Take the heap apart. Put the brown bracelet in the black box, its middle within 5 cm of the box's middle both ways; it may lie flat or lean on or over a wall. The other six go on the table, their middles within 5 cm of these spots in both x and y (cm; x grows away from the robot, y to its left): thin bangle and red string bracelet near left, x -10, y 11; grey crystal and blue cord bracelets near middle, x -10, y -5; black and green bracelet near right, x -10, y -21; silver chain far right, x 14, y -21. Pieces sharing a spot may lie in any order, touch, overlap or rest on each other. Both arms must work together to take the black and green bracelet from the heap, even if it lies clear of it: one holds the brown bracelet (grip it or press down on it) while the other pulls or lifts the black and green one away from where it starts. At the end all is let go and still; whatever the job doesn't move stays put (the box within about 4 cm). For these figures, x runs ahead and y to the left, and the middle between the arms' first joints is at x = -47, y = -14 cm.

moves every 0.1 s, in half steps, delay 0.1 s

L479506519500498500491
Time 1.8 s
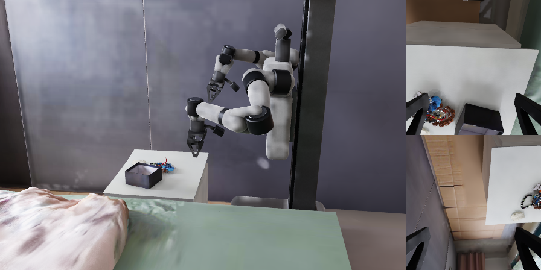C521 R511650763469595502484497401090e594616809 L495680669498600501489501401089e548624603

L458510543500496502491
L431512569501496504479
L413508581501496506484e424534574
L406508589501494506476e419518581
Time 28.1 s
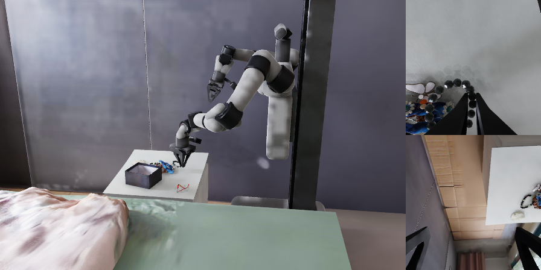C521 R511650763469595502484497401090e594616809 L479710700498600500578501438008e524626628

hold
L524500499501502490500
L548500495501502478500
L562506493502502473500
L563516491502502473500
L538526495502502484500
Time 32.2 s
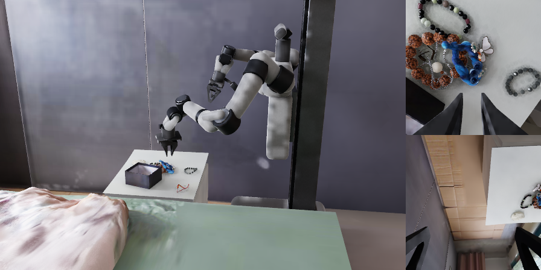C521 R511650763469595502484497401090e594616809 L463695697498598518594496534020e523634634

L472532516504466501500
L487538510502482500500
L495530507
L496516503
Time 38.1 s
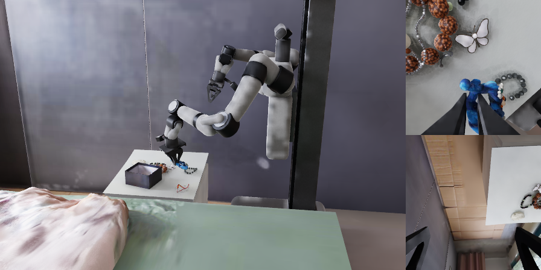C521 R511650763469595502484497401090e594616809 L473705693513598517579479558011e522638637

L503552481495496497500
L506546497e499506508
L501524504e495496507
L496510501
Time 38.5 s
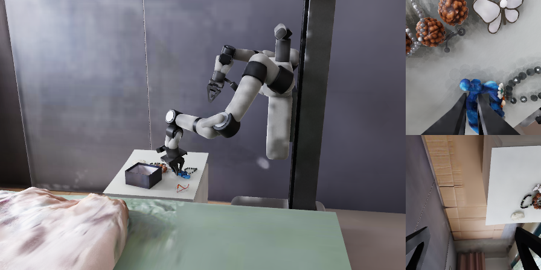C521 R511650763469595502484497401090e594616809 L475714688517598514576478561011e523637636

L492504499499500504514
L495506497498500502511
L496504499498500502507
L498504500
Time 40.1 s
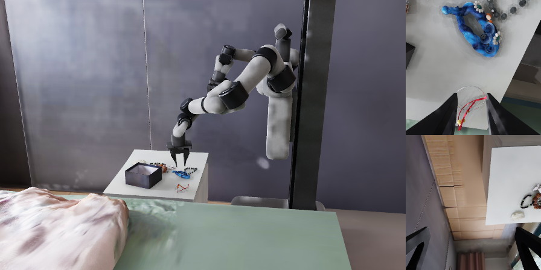C521 R511650763469595502484497401090e594616809 L478696670504600503600496508030e528604618

L504480469497522508500
L502492486498506502500
L499498494
hold
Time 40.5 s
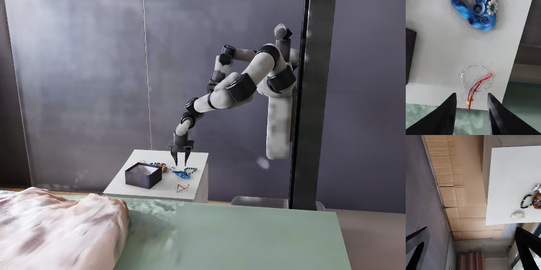C521 R511650763469595502484497401090e594616809 L479692665499600501600501495032e534597614

hold
Re500500500
R496502503498504498500e500500500
R492502503496508499500e498500502
R487504506492512499500e496500503
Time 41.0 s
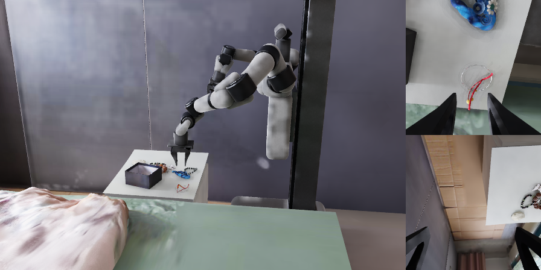C521 R511650763470595502483497402090e594616809 L479692664499600501600501495032e534597614

R483506509490514497500e497500505
R477502511490516499500e495500505
R472502514488520500500e495500505
R468504515486524500500e495502505
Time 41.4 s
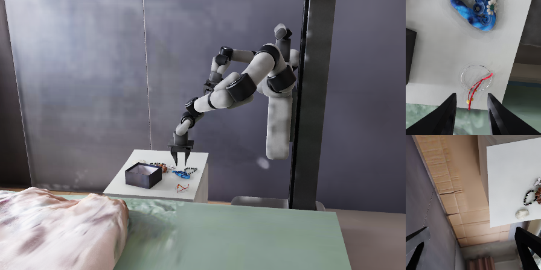C521 R508652764473596497473489404090e593615810 L479692665499600501600501494032e534597614

R464506515484526500500e495502505
R462504516484526500500e493502505
R462502514484528500500e491502505
R460500514482528503500e491504505
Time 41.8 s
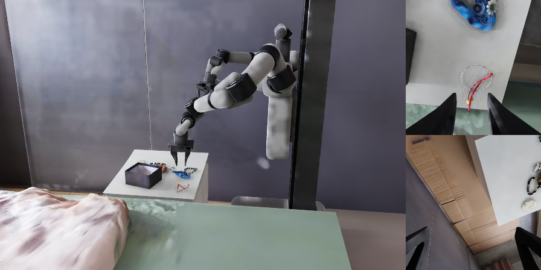C521 R502654766475596489455479413090e591615811 L479692665499600501600501494032e534597614

R459500508480528503500e490504503
R456504506480528501500e486504504
R458504502480528499500e484502504
R457498496482528501500e484502502
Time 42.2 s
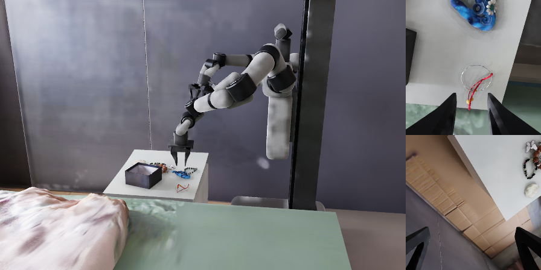C521 R495657767476595479437468429090e589616812 L479692665499600501600501494032e534597614

R457498494482526503500e482500503
R462502487482524501500e482502501
R463504485484524500500e482502501
R465502479484524500500e480500499
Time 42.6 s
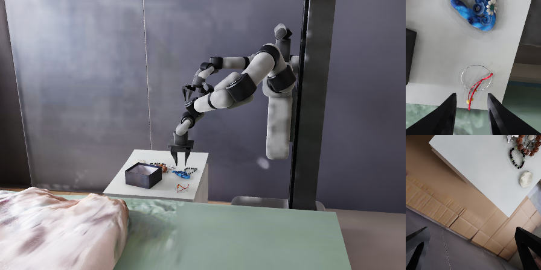C521 R488659765474592471424462447090e586616812 L479692665499600501600501494032e534597614

R468500474486522500500e478498499
R472502472488518500500e477498497
R475502467490516499500e477496497
R479502465490516499500e477496495
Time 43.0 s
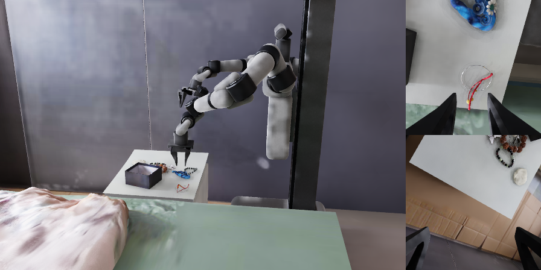C521 R484662759473590464415461464090e582616812 L479692665499600501600501494032e534597614

R483502464492514499500e477494495
R487504464496512499500e477494495
R491504463498510498500e479492495
R493500465498510500500e481492495
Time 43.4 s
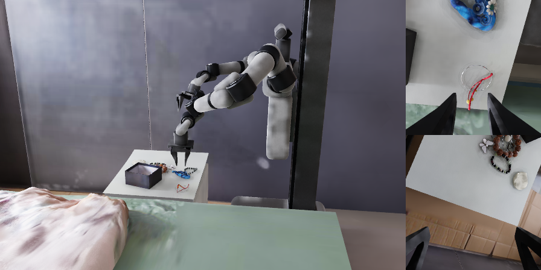C521 R483666752475589461410464476090e577615811 L479692665499600501600501494032e534597614

R495500466498508500500e483492494
R500502470500506500500e483492494
R500504474502506500500e485492494
R501502478502504502500e487492496
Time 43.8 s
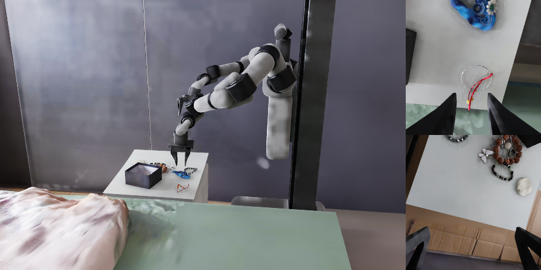C521 R484668745476589461407467482090e574614810 L479692665499600501600501494032e534597614

R501500478503502504500e489494496
R500498484503502504500e491494495
R498498488502502502500e492496497
R495496495e494498499
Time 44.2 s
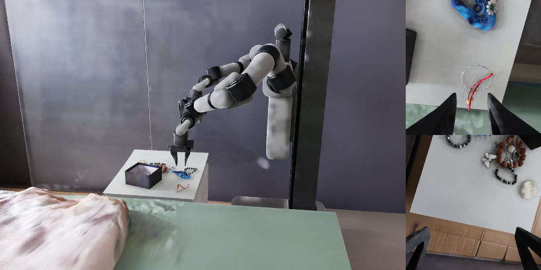C521 R486669742477590462406469484090e572612809 L479692665499600501600501494032e534597614

R493496497e498500498
R494498501
R494498501
R494498501
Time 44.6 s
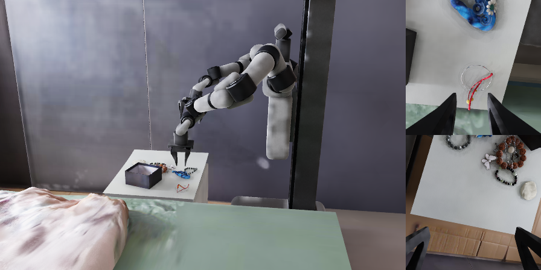C521 R486669741477590462406469484090e572612809 L479692665499600501600501494032e534597614

R494498501
R496498501
hold
hold
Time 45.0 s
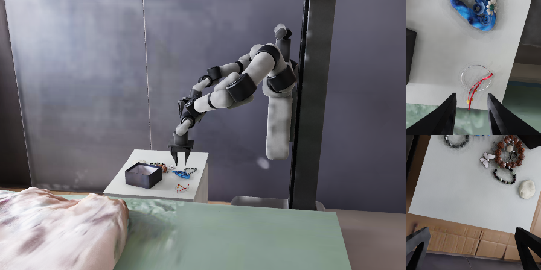C521 R485669741476590463407468484090e570613809 L479692665499600501600501494032e534597614

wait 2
R480514475504496497491
R463528451507494495491
R446542421509490491481
R434546411511488490486e394560426
R425542402511488490478e390544411
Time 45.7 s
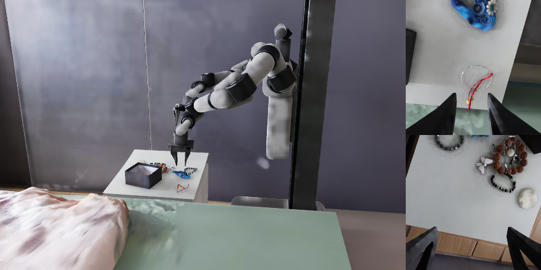C521 R477676731480593468407472477068e559623801 L479692665499600501600501494032e534597614

R425538402513488490486
R427540401513486490478
R433544399511486490486
R435548400511486490479
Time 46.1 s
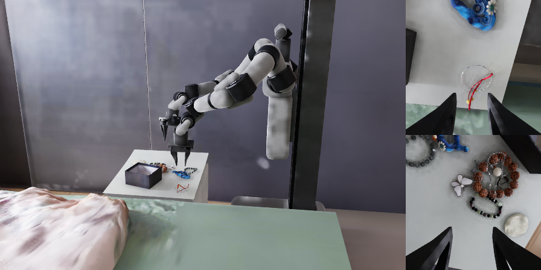C521 R461686714488596476407481469038e539630781 L479692665499600501600501494032e534597614

R439550402512486488487
R460550423509490491490
R479546442503492493500
R490538473
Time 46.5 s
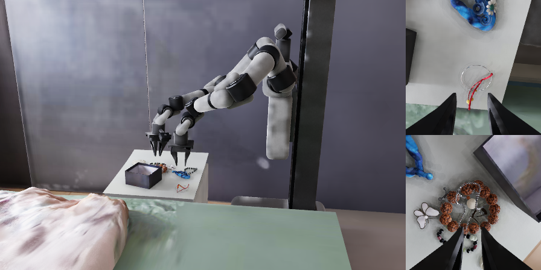C521 R451696697495598483409488460018e527632759 L479692665499600501600501494032e534597614

R497536496
R502524502
R500514500
R500506498
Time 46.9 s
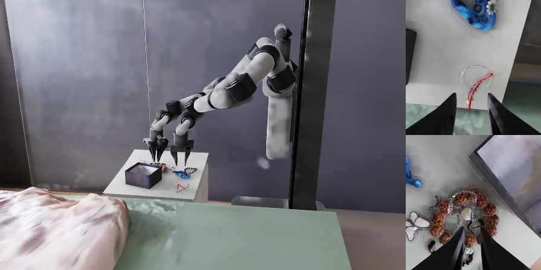C521 R450702696496599484409489460017e526632754 L479692665499600501600501494032e534597614

R500506500
R503506504
R503506504
R503506504
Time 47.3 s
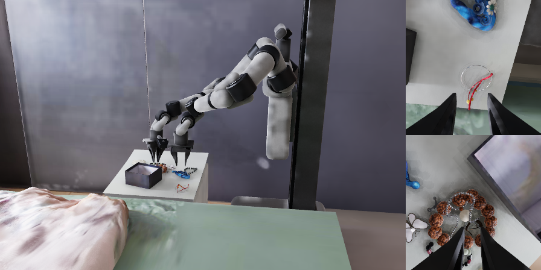C521 R450702695496599483409489460017e526632753 L479692665499600501600501494032e534597614

R503506504
R501504504
R501502504
R501502504
hold
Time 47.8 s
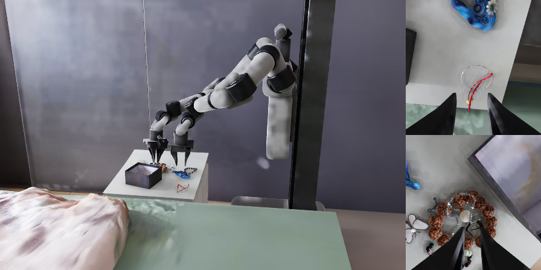C521 R450702695496598483409489460017e526633753 L479692665499600501600501494032e534597614

hold
R500516502
R501532504
R500540502
R499534492498502500500
R496522486
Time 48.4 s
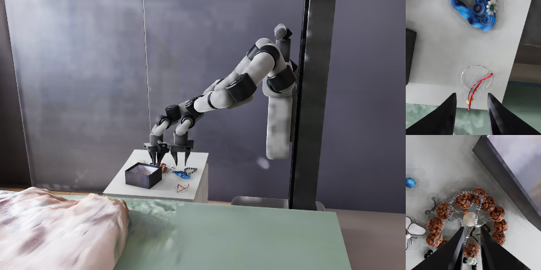C521 R450709697497599483409490461017e526634752 L479692665499600501600501494032e534597614

R498516488
R499512492
R497508494
R499502496500498502495
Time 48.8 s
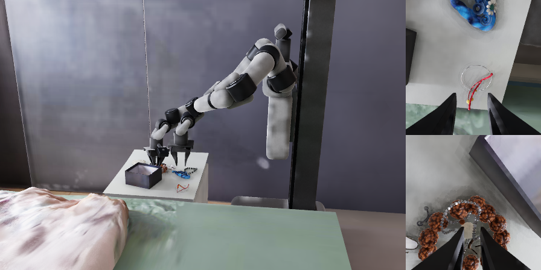C521 R449712696496598482408490461017e526635749 L479692665499600501600501494032e534597614

R499500496500498502495
R500500498500500500495
R500500498500500500495
R502500498502498500495
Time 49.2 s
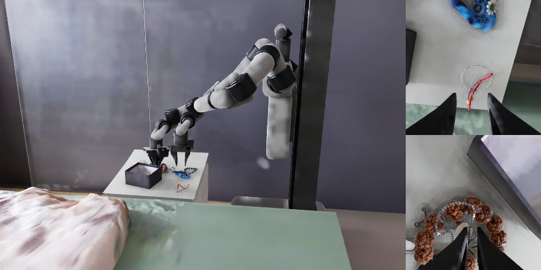C521 R449712695496598482409489461008e526635749 L479692665499600501600501494032e534597614

R502502500502500500495
hold
hold
hold
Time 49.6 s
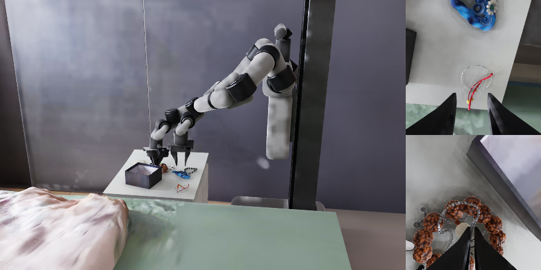C521 R449712695496598482409489461004e526635749 L479692665499600501600501494032e534597614

R500500500500500500507
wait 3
R503494504
R503488508
R505478507
R506474515
R506458513
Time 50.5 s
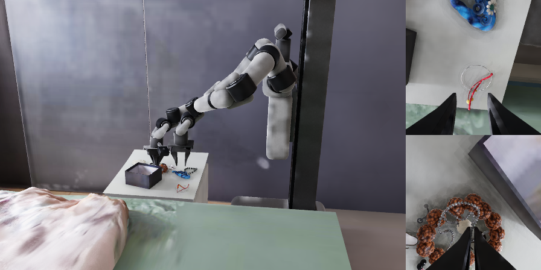C521 R449710696494598484409488460004e527635751 L479692665499600501600501494032e534597614

R503444510
R498450516
R498464525
R503484518
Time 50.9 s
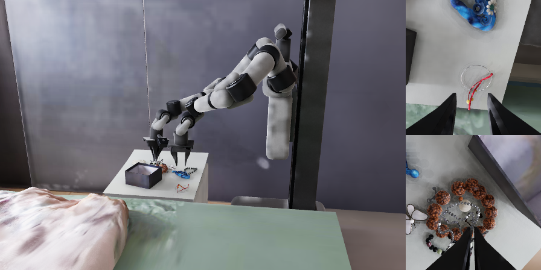C521 R449701699494599484409488460004e527633756 L479692665499600501600501494032e534597614

R505494505
R507494495495500497500
R507494493495500497500
R507494493495500497500
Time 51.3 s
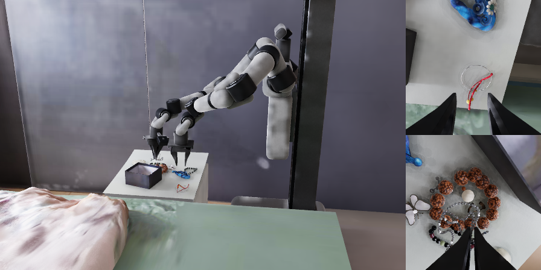C521 R448701702494599485409488460004e527632758 L479692665499600501600501494032e534597614

R507494493495500495500
R504496497
hold
hold
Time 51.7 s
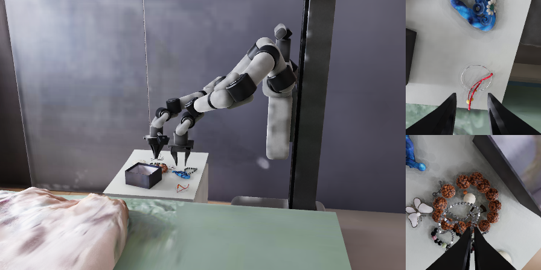C521 R449700701496598483409489460004e527632758 L479692665499600501600501494032e534597614

hold
hold
R492500525500510502500
R483502549499518506500
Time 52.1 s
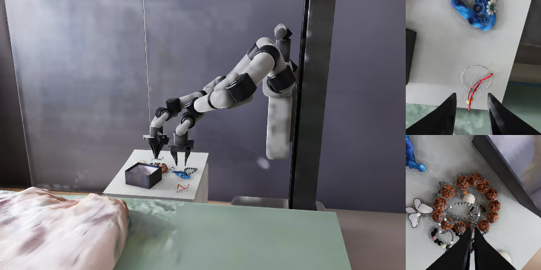C521 R449700701496598483409489461004e527632759 L479692665499600501600501494032e534597614

R470504583499530510500
R464506598497536510500
R465510608497540510500
R463510608500540512500
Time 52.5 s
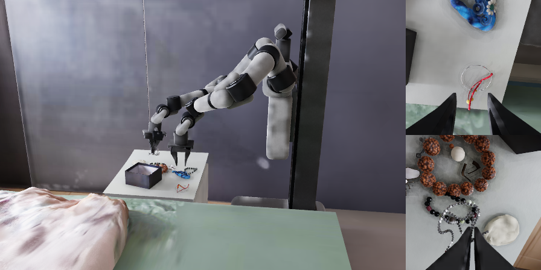C521 R443700717487598484403484480004e530633765 L479692665499600501600501494032e534597614

R465512604500538512500
R464514602497538510500
R478532570499528506500
R490552542501516504500
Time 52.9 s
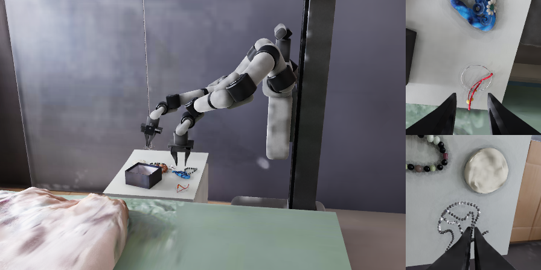C521 R435701738476596487403476506004e532635770 L479692665499600501600501494032e534597614

R502552512
R499538496
R493516493
R490506497505498505500
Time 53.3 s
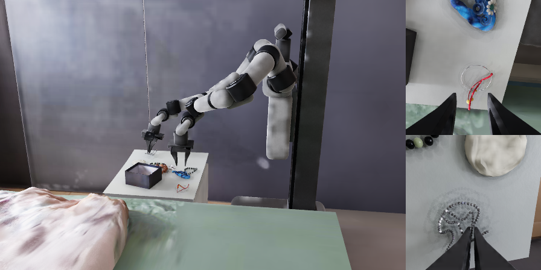C521 R436710741476596487403478512004e533637768 L479692665499600501600501494032e534597614

R492504503505498503515
R493502507505500503515
R493500505505500503510
R495500505507498503500
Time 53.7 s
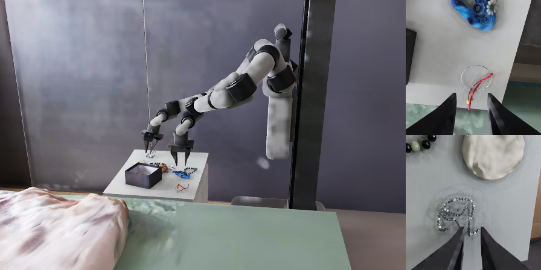C521 R436710741476596487403478512017e532637767 L479692665499600501600501494032e534597614

R493500505507498503500
R495502505507500503500
hold
R496498499
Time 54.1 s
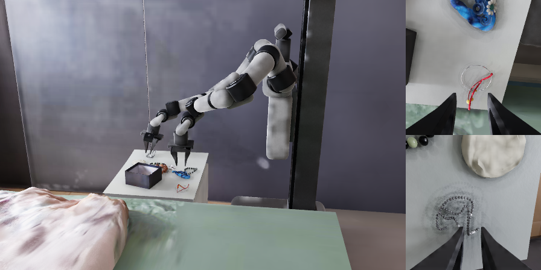C521 R435711741476596488403477512018e532637767 L479692665499600501600501494032e534597614

hold
hold
hold
hold
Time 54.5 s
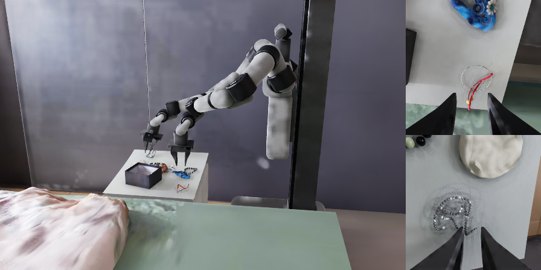C521 R435710741475596489404476511018e532637768 L479692665499600501600501494032e534597614

R505478503
R511458506
R530438496504482499500
R546434493510468497500
R549458477516454496500
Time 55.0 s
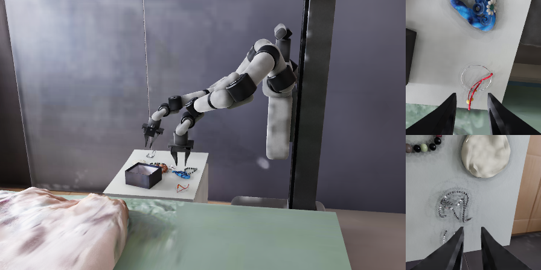C521 R437701740472596491404472502018e534635773 L479692665499600501600501494032e534597614

R544482469518446497500
R543500463522442497500
R540506468524442499500
R534504471524442500500 L474498502502504500500
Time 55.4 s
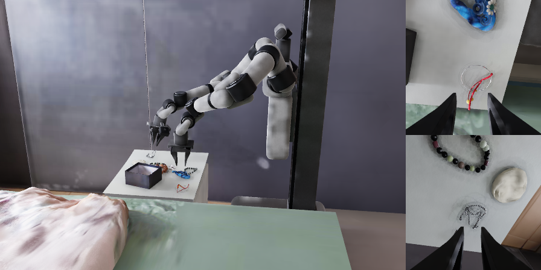C521 R446697732476597494411475462018e536629778 L479692665499600501600501494032e533597614

R530498471525444502500 L450498503504508499500
R532502469526444500500 L412500509506514499500
R532502467524442500500 L386496521510518501500
R530506467524442500500 L385500545508516499500
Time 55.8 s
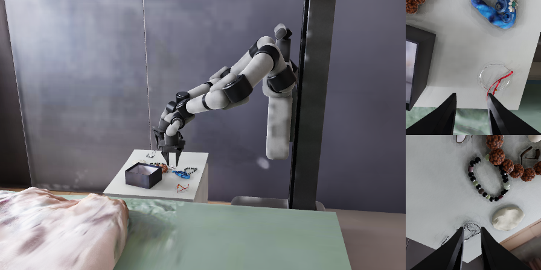C521 R452698724475597500435483426018e534625778 L467692665500600504599500487032e530600618

R527510464525442502500 L405512568508514497500
R514522474516460502500 L437518610508510497500
R504532483510476501500 L460520629504506497500
R496534501506490501500 L462528631508512497500
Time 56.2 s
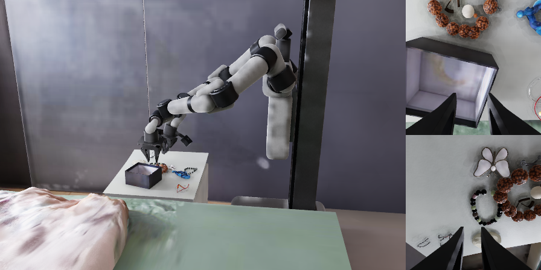C521 R456701718473596505464494407018e532623775 L448693678501600507598501480032e519608631

R498530502 L449530623512520498500e462562599
R502522500 L464542584510516497500e477558578
R502516502 L490558554505510495500
R502508500 L506554525503504495500
